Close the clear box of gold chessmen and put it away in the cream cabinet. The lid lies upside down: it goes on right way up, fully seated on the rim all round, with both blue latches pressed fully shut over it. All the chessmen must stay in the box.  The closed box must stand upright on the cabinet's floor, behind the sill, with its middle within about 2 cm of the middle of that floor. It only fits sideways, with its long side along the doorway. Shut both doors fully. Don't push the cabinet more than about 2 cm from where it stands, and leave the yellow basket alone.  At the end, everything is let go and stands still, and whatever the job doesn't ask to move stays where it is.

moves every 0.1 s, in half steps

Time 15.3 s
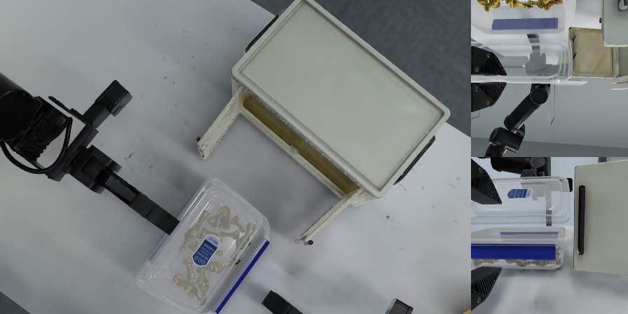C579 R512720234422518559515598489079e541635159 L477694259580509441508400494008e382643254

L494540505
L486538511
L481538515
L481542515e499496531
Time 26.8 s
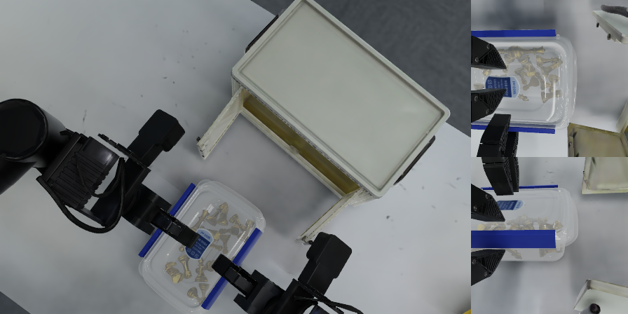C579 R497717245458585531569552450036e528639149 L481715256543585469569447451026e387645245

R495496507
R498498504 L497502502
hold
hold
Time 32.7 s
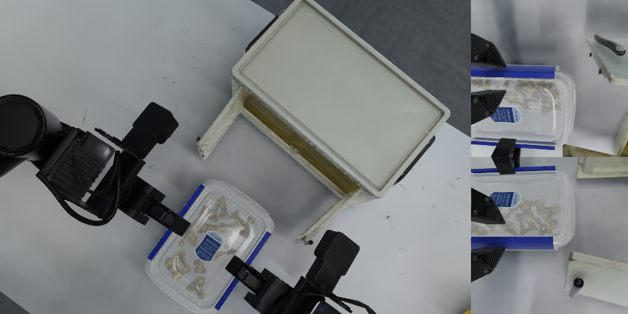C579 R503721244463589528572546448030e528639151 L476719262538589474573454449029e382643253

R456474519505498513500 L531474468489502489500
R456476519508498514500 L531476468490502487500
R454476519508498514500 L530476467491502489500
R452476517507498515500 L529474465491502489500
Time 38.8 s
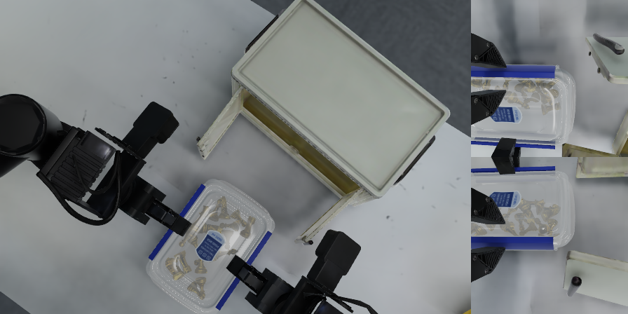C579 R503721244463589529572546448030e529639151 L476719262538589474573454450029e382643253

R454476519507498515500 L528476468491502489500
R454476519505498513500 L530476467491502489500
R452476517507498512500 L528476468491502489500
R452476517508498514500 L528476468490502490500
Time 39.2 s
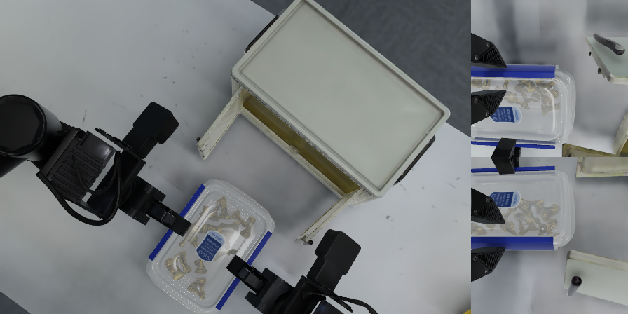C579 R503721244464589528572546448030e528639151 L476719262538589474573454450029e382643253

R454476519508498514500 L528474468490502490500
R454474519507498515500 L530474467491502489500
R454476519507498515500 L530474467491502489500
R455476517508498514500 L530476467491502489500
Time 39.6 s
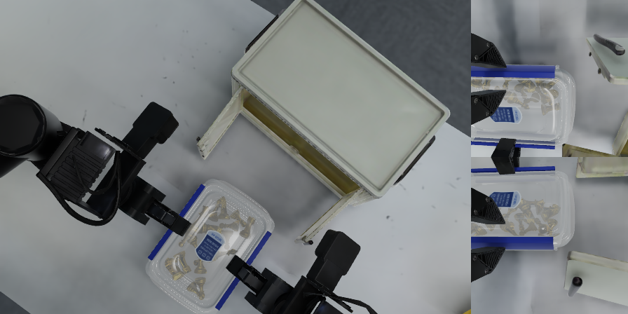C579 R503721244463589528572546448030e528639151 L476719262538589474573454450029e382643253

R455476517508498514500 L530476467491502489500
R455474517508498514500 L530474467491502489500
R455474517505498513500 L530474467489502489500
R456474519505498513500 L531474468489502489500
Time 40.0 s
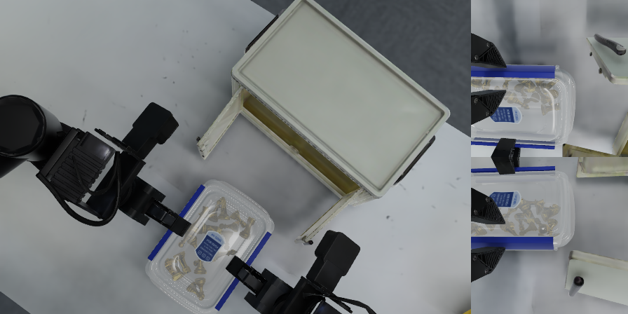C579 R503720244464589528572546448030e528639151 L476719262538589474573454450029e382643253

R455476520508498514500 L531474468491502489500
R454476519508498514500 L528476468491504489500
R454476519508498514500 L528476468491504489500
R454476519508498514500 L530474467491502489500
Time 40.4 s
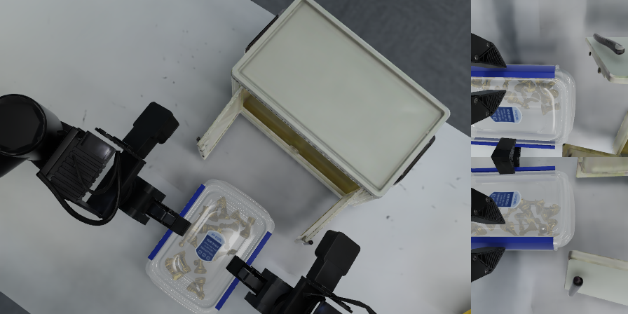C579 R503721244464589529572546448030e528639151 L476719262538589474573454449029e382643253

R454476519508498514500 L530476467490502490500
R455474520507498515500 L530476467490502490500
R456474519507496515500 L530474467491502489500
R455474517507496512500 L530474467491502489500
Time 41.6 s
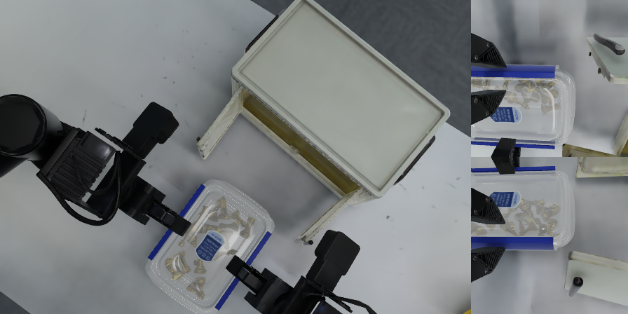C579 R503721244464589528572546448030e528639151 L476719262538589474573454449029e382643253

R455474517508498514500 L530474467490502490500
R455474517508498514500 L530476467491502489500
R455476517507498515500 L530476467490502487500
R456476519507498515500 L530476467490502487500
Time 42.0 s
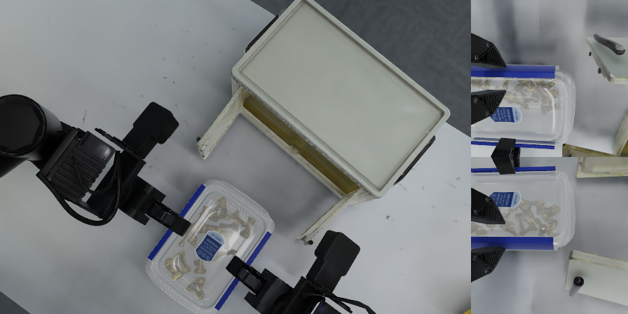C579 R503721244463589528572546448030e528639151 L476719262538589474573454449029e382643253

R455474520508498514500 L530474467490502490500
R454474519508498514500 L528474468490502490500
R454474519508498514500 L530476467491502489500
R454474519507498512500 L530476467491502489500
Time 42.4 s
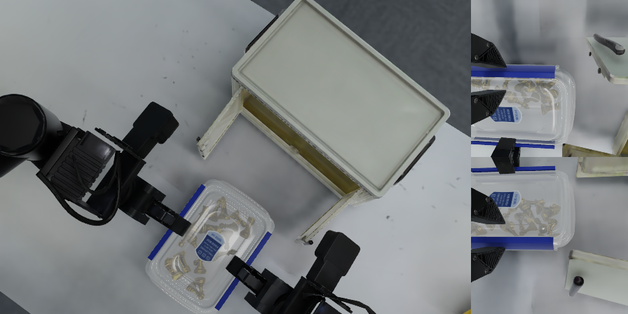C579 R503721244464589529572546448030e528639151 L476719262538589474573454450029e382643253

R455474520508498514500 L530476467491502489500
R455474520507498515500 L530474467490502490500
R455474520507498515500 L530474467490502490500
R456476519508498514500 L530476467490502487500
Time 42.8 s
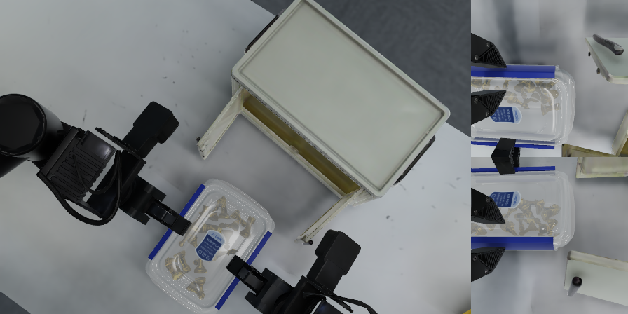C579 R503721244463589529572546448030e528639151 L476719262538589474573454450029e382643253

R455476517508498514500 L529476465490502487500
R454476519507498515500 L529476465490502490500
R454474519508498514500 L530474467490504490500
R454474519507498512500 L530474467491504489500
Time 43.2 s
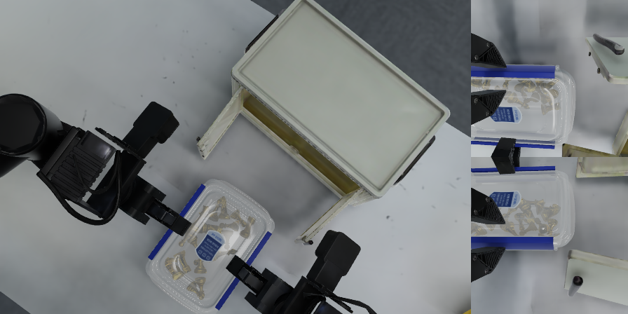C579 R503721244464589529572546448030e528639151 L476719262538589474573454449029e382643253

R454474519507496512500 L530476467491502489500
R454474519507496515500 L530476467490502490500
R454476519507498515500 L527476466490502490500
R452476517507498515500 L527476466491502489500
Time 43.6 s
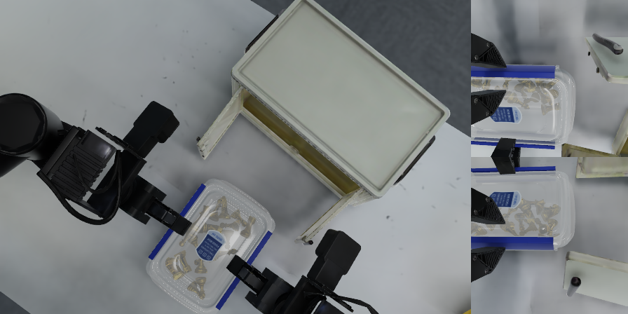C579 R503720244463589528572546448030e529639151 L476719262538589474573454450029e382643253

R452476517508498514500 L529476465491502489500
R454476519508498514500 L530476467491502489500
R454476519507498515500 L530476467490502490500
R454476519507498515500 L530474467490502490500
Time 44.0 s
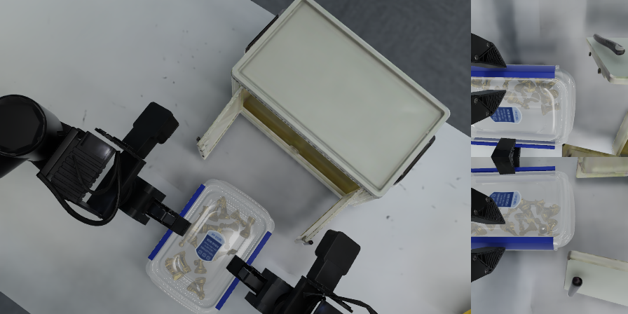C579 R503721244463589528572546448030e528639151 L476719262538589474573454450029e382643253

R454476519508498514500 L530474467491504489500
R454476519507498512500 L530476467490504487500
R454474519507498512500 L530476467490502487500
R454474519507498515500 L528476468490502490500
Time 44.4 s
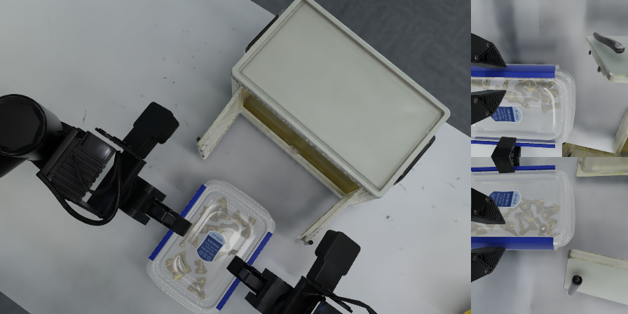C579 R503721244464589528572546448030e528639151 L477719262539588474573453450029e382643253

R452474520507498515500 L527476469490502490500
R452474520507498515500 L528476468491502489500
R452474520508498514500 L527476466491502489500
R452474520508498514500 L527476466491502489500
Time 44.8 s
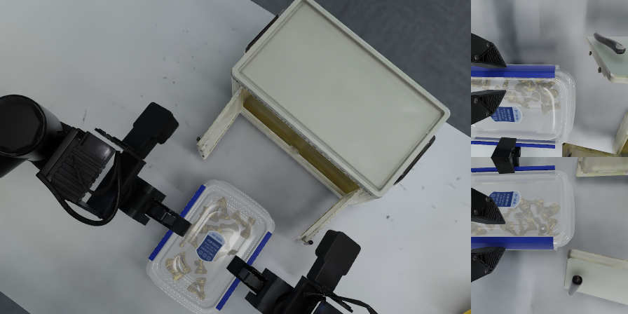C579 R503721244464589528572546448030e528639151 L476719262538589474573453450029e382643253

R452474520508498514500 L528476468490502490500
R454474519508498514500 L529476469490502490500
R454474519508498514500 L529476469491502489500
R454474519508498514500 L528474468491502489500
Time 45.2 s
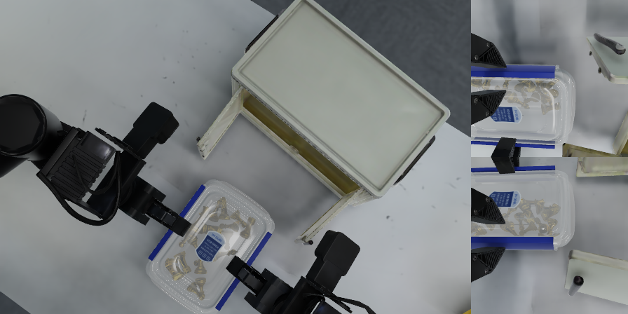C579 R503721244464589528572546448030e528639151 L476719262538589474573454450029e382643253

R455474520507498515500 L528474468491502489500
R455474520507498515500 L529474469491502489500
R455474520508498514500 L529476469491502489500
R454476519508498514500 L528476468490502490500
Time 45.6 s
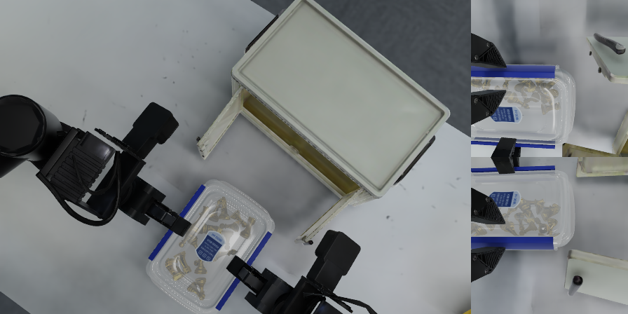C579 R503721244464589528572546448030e528639151 L476719262538589474573454450029e382643253

R454476519508498514500 L528476468490502490500
R454474519508498514500 L528476468491502489500
R455474520508498514500 L528474468491502489500
R455474520508496514500 L528474468491502489500
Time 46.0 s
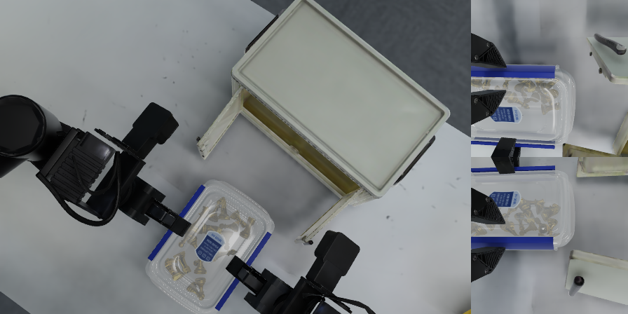C579 R503721244464589528572546448030e529639150 L476719262538589474573454450029e381643253

R480480503509498518514 L506480485489502486514
R502486486513498523500 L483488501486504483500
R519496475511500517496 L469498512487504487496
R536494494501516502481 L471508518496500498490
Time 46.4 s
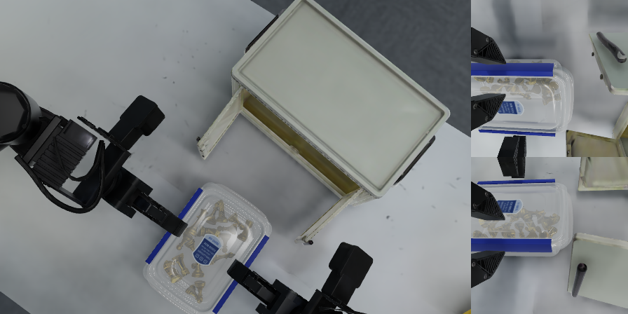C579 R504718243455582535566557451036e531637147 L474718262546582467567443452036e377641256

R534478524497532500482 L485506510501500502492
R525466542501538502481 L496500498
R526466540500540500488
R525466539500540500487
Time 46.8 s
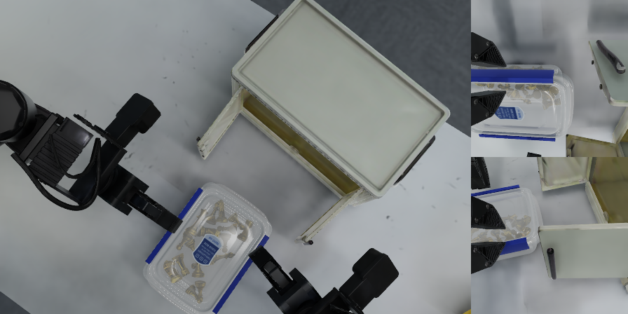C579 R511712251466583545550556434015e524638144 L473718263546582467567443452031e376640257

R524466540500538500491 Le493494511
R520468542500538500488 Le493494511
R517470545501538502492
R513474546501538502500
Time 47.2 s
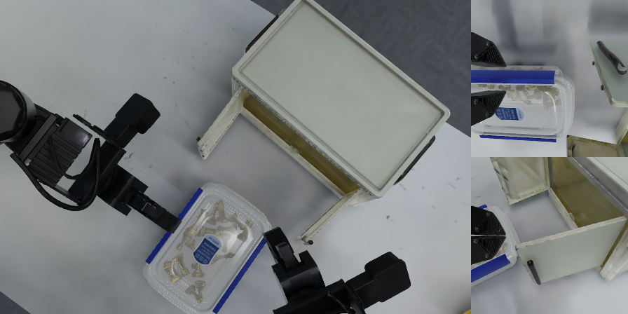C579 R516706259481583552530556423000e513641144 L472718263546583467567444452031e376639257

R514478547501540502500
R513480549501540502500
R511484547500538503500
R524494537500538503500
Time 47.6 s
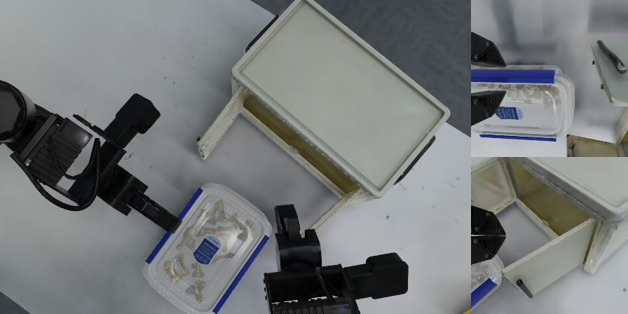C579 R521703269497583555506556417000e501645150 L473718263546582467567443452031e376639258

R537504527501538502500e484506518
R541510491500522500500e525494483
R543508461499506498500
R551504445
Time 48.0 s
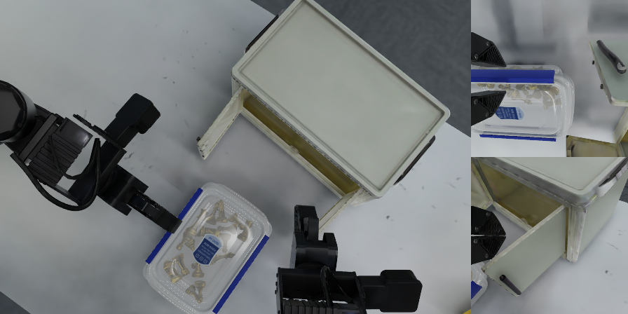C579 R530704266504583556494556417000e502644147 L473718263546582467567443452031e376639258

R550502441
R534502456e530480461
R493512465510490503514e525472450
R456520466519478508513
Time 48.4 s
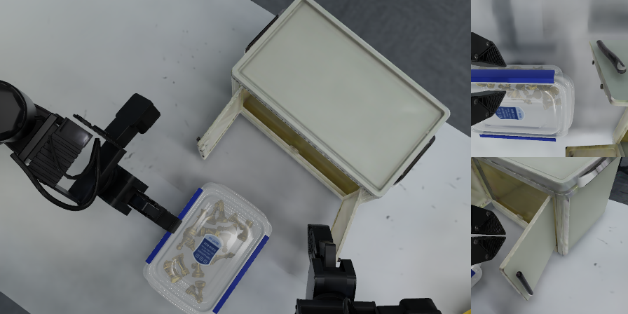C579 R532704259500579561497561421005e507639139 L473718263546582467567443452031e376639258

R465526461508484504512
R468524462508486504518
R450522465519478508515
R467526465509486505511
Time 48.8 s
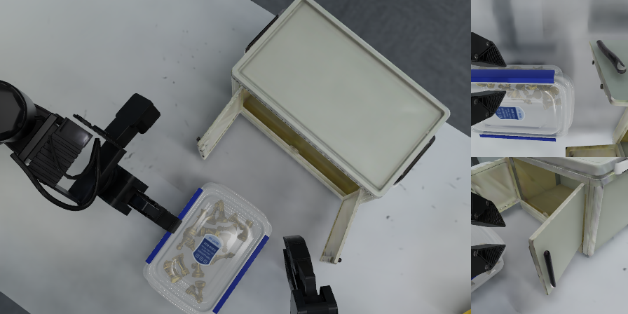C579 R523708253488572569504569428024e510633130 L473718263546582467567443452031e376639258

R468526462508486504518
R452522464518478506515
R467526465508484504510
R477522474509484505512
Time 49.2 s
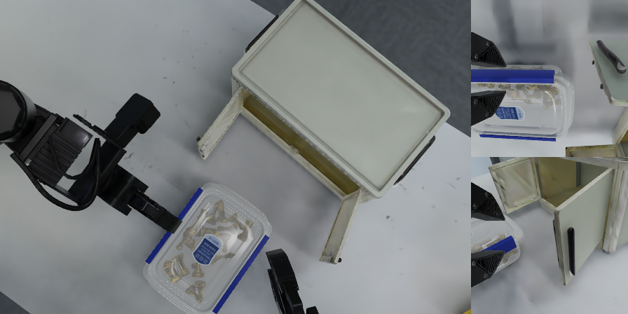C579 R516711248477564573510577436040e514630128 L473718263546582467567443452031e376639258

R475516481519478508509
R491520482519474508507
R501512492519474511500
R513508500519474511500
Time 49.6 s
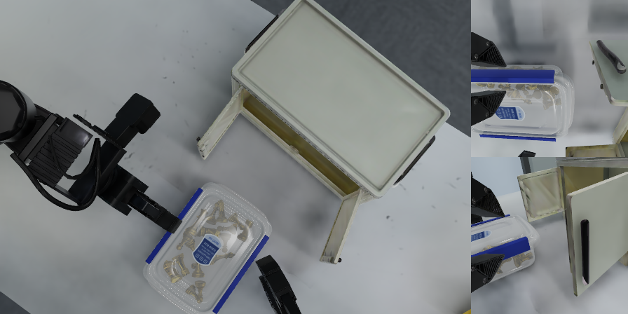C579 R512713246459549577513586452048e523630132 L473718263546582467567443452031e376639258

R514510502519474508500
R514510505519474508500
R511508504520474510500
R511508504520474510500
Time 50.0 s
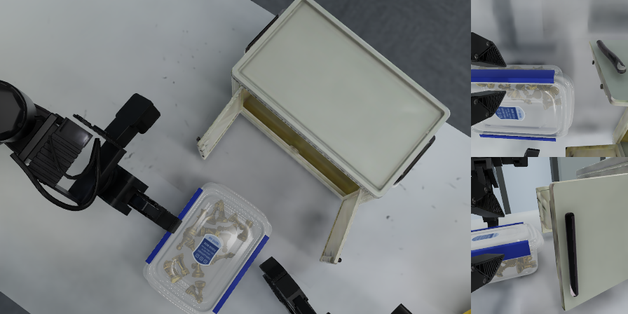C579 R513714246441534573515594469048e533633144 L473718263546582467567443452031e376639258

R511510504519474511500
R501520502517476509500
R497526500516480508500
R493526498512484506500
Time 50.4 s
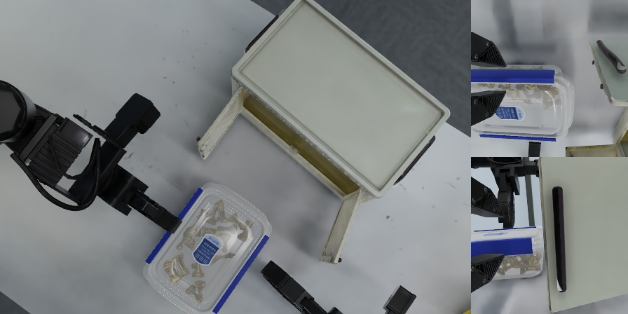C579 R513717245428520566512598484048e539637159 L473718263546582467567443452031e376639258

R494522499508488504500
R496516498507490505500
R495514497505492503500
R496514498504492502500
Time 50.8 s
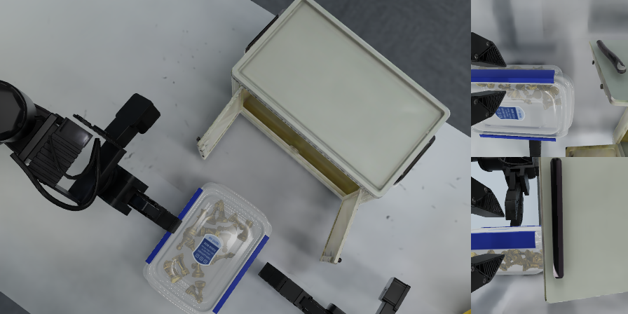C579 R512720244422514561510599490048e539639169 L473718263546582467567443452031e376639258

R495512497505492503500
R496512498507494502500
R496512498504494502500
R499506498
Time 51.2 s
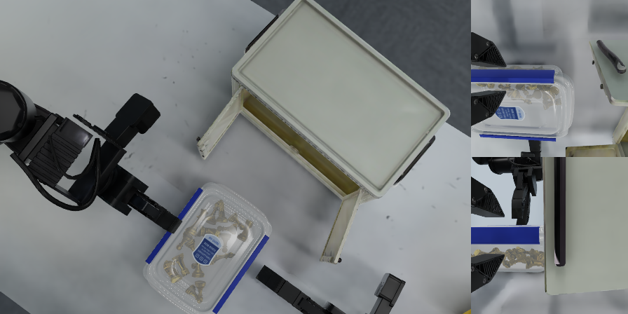C579 R511722243419511558508599494048e537640177 L473718263546582467567443452031e376639258

hold
hold
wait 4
L500494503
L499488506501500502500
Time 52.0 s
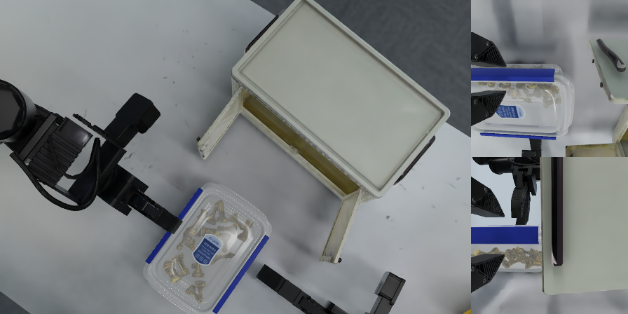C579 R511722243419511558508599494048e537640178 L473717263546582467567443452031e375639258

L497486510
L497484510501500502500
L497486510
L499486511502500503500
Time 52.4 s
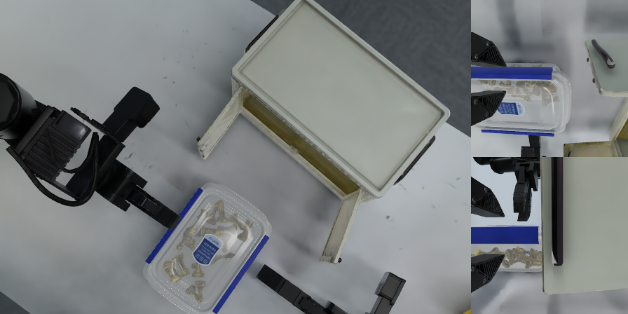C579 R511722243419511558508599494048e537640178 L472714264545583467568445452031e376639259

R485502504501500502500 L501510514504500505500
R468506507504500505500 L505534519505500506500
R463504511504500505500 L511532504
R467504513 L523516490
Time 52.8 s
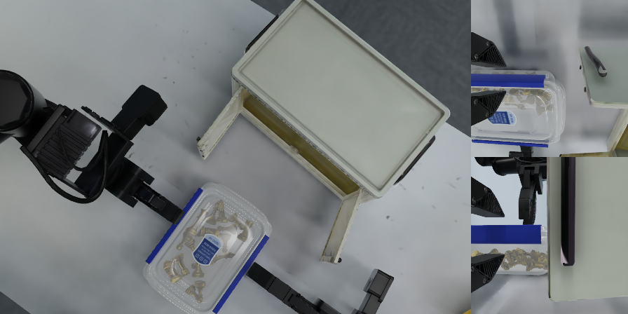C579 R506723245419508558507600495048e535642179 L474718266542585469570448451031e379641260

R475502514 L526510482
R475498517 L527510479
R484498512501502502488 L516508488
R491496507501502502488 L505504496
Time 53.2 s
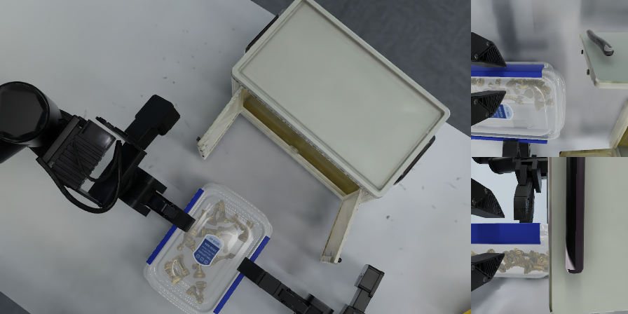C579 R503724246419508558507600495043e534642179 L478720263542586470570448451031e382643258

R492496506501500502482
R491494507502500503487
R490494510502500503464
R487498510501500502468 L502500496
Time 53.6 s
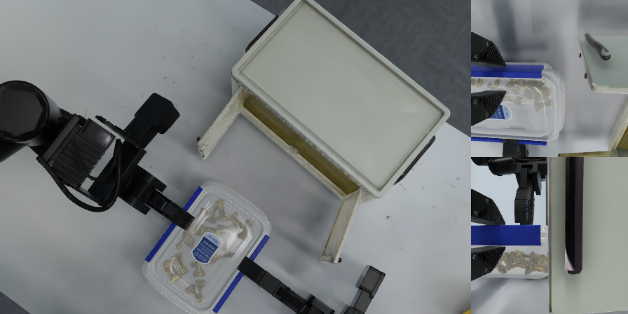C579 R503723247419507559506600496028e534642178 L478720264542586470570449450031e381642258

R485498510500500500473 L496496498
R485496510500498500473 L488492501
R488480504499498498473 L478470507
R492464503498500497490 L471452518
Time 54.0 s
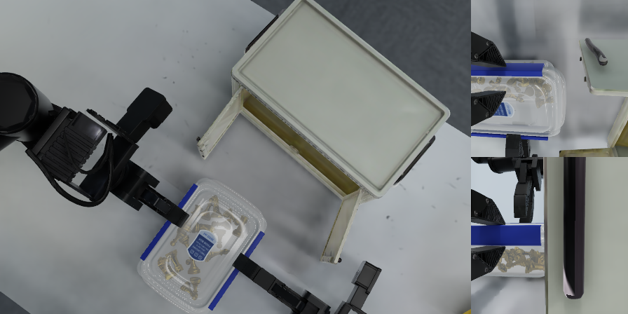C579 R501721248419510558508600494028e534642174 L475715266542585469570448451031e379641259

R496456501498500497490 L464446526
R496456501496500495490 L460448526
R497470502 L472472517e471478518
R498486501 L485496507e485488510
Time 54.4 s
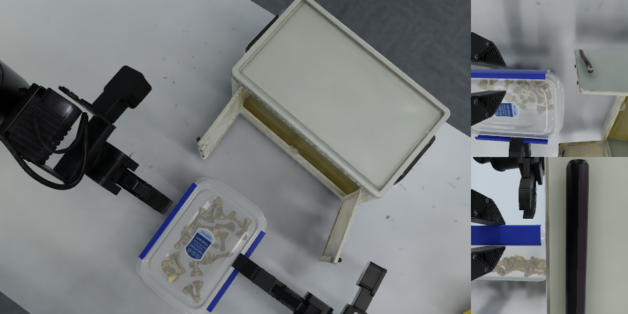C579 R501715248420514558511599492028e537639165 L470707270542585470570448451031e373637263

R497496502 L494502499
R498494504
R498494504
R498494504
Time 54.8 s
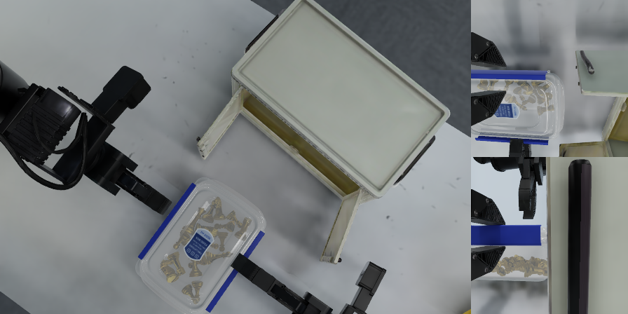C579 R501715248420513558511599492028e537639164 L469707270542585469570448451031e373637263

hold
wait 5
R506494501501516502490 L507482522498488494493
R510486500501532502490 L517464545495476491493
R506496488499522498490 L513476536498482494495
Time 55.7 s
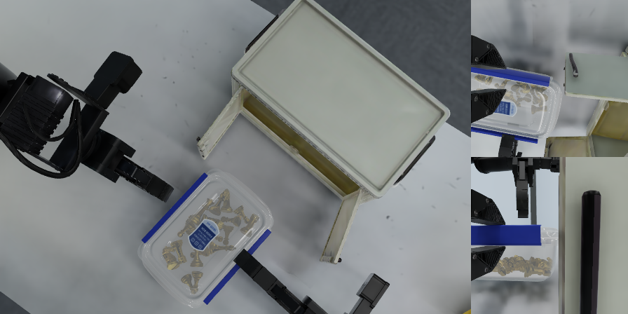C579 R502713249428512568509599492028e534639156 L471703275548583472572445458026e372636262

R503494488497520500490 L511476534498484494487
R512486499500532500490 L519464546495476491488
R511486491500538500490 L521458560496470488484
R506488488498536501490 L520458558496470488490
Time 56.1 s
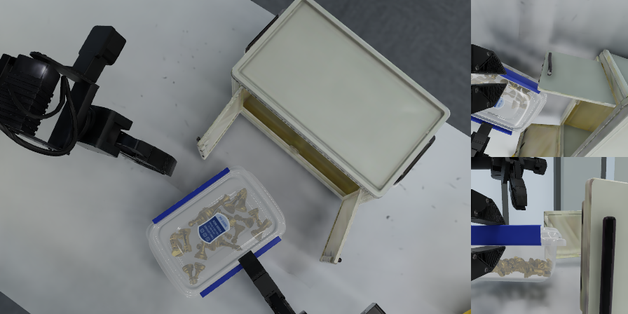C579 R505710249445513583507599489028e527637144 L475696285558579478574439473008e371636260

R501492489501520502490 L511476534498482494495
R502492493500522500490 L513478536499482493494
R513486500500532500490 L519470551499472488500
R505484493500536503490 L524466563499466486500
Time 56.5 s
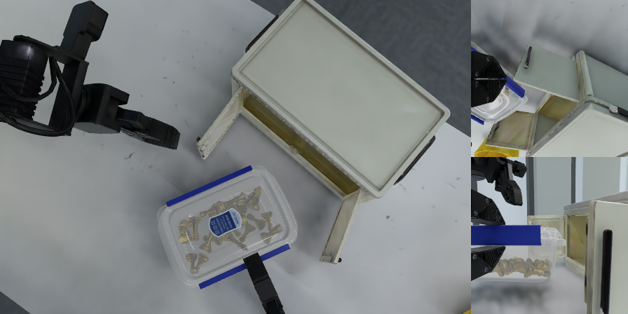C579 R507708249463512592505599489028e517635136 L478691294565575488574434487000e372637256

R503488490498538501490e416488457 L524470560498466484500
R499488493500538500490e410488466 L523486566499466486500
R499492493500532500490 L521500562499470488500
R496496495500522500490 L517504545498480491500
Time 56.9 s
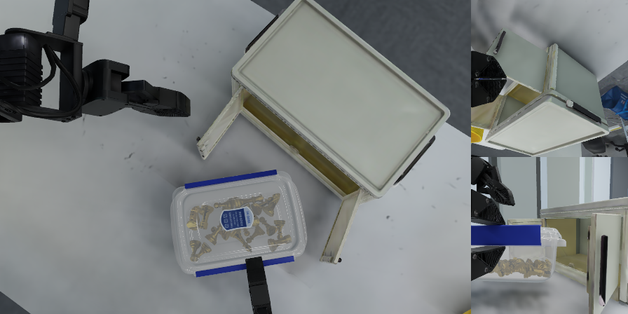C579 R508706248487513598502599488028e502633129 L483689306573568502568427503000e376640250

R499494496500526500490 L507502522499490496500
R500492497500534500490 L502500509
R496494498500538503490 L499500506e491494507
R497494500500538503490 L500500503e489494509
